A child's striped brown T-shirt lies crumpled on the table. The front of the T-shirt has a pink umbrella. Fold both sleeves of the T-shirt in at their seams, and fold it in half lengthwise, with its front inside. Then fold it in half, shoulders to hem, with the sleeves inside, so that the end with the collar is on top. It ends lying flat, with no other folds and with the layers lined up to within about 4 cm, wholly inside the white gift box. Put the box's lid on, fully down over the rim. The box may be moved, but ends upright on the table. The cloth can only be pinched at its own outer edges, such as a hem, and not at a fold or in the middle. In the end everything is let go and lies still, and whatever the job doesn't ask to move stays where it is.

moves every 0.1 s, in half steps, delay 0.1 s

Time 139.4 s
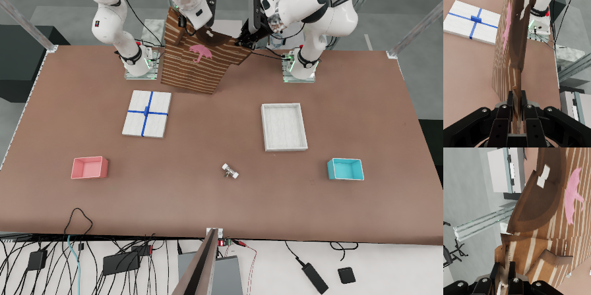C572 R465628425479572566487565425015e400598451 L517663425435572524501469595013e626602509

R519516482508496491490 L510462400540540487490
R514520478506498490490 L510462400537536485490
R510524474506498490490 L506460402534534482490
R499532465505500486490 L499456401523522470490
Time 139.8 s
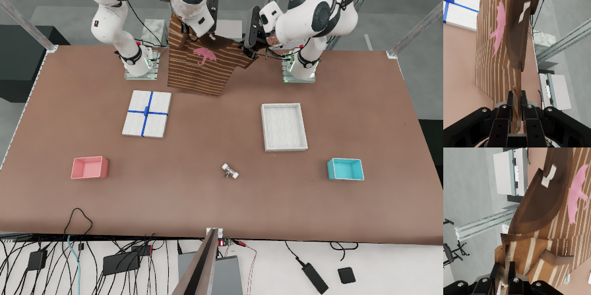C572 R467631422481570569491568428015e402599449 L521659417448570549514451586013e620591484

R494540458504500483490 L492450400514512459490
R488548453504502480490 L485446402505504451490
R483552453504502480490 L481444406501502450490
R480552450504502480490 L479448408499500449490
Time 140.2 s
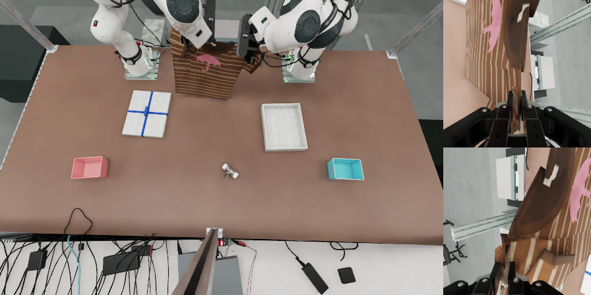C572 R466636416485570570497570429015e402600447 L522654408468576557507442581013e617589462

R478550449504502480490 L481454404499500449490
R479546445496500486490 L480466398486502464490
R483544440489498491490 L477474392473506479490
R487540433484496497490 L480484389461510493490
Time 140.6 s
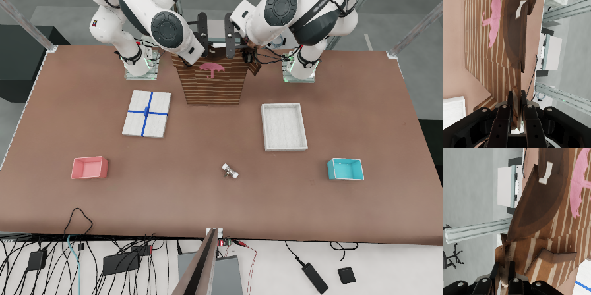C572 R464643407493570571502572430015e401600445 L521649401490584553494447584013e613591447

R488542426479494500490 L486486395454512497490
R488540413476494503490 L488490392449512501490
R489538403475492505490 L488494389446514501490
R489534397472492505490 L493500386444516504490
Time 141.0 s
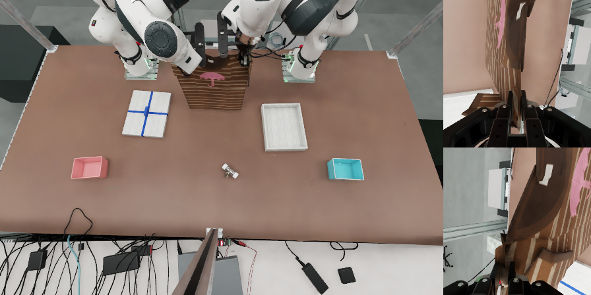C572 R463647398494574567504567426015e403602442 L519648390497594534497466594013e611593443

R490532393469492505490 L496504385442516505490
R490528396465490504490 L504506389442516508490
R490524399462490504490 L513508394441516507490
R490520399462490504490 L518512397441516507490
